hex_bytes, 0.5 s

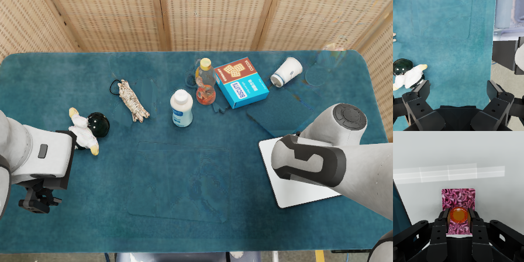R 326 831 223, 1 100 -1, -2 -1 -100, 27. L -274 563 109, 0 100 -2, -2 -2 -100, 85. Camera 867, 1 93 36, 100 -2 0

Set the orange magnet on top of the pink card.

8037FA7FD7F87FF800FFF800800800800800800000
